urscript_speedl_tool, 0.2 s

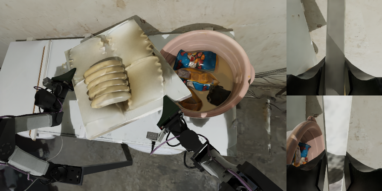R -81 679 188, -63 4 77, 1 -100 6, 30. L -519 714 373, 20 12 97, -4 -99 13, 28. Camera 928, -23 93 30, 97 24 0

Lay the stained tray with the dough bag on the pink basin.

speedl(in_tool([0.003, 0.000, 0.002, 0.00, -0.03, 0.01]), a=5) # right
rq_move(255) # right
speedl(in_tool([-0.005, -0.060, 0.003, 0.16, -0.01, -0.04]), a=5) # left
rq_move(255) # left
